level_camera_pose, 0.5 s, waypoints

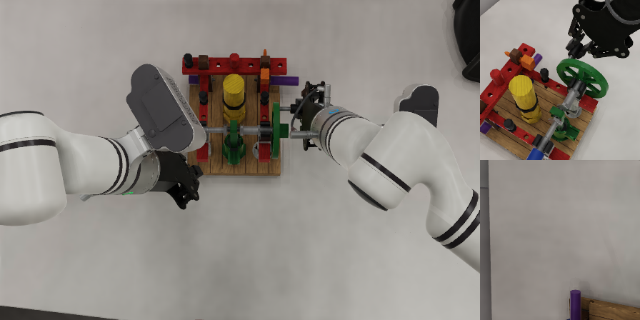R 89 892 330, -16 85 49, -1 50 -87, 13. L -60 836 222, 38 90 20, 48 -1 -88, 0. Camera 1018, 0 96 28, 100 0 0
R522723332484585549499550413013 L485709306538590520548499412000

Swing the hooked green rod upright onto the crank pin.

R522728333483585549499550413000 L485709306538590520548500412000
